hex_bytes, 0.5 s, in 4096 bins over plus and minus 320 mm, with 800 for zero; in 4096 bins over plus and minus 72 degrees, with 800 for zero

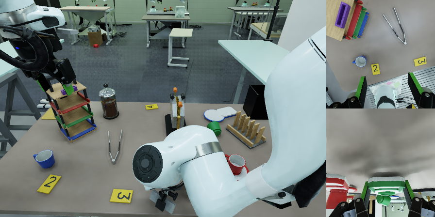R 86 541 413, 33 77 54, -86 1 51, 64. L -295 256 463, 5 98 18, 96 0 -26, 76. Camera 563, 0 57 83, 100 -1 0

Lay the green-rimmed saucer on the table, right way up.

8197FC81A800800800BAA7FE7FE801800800800260
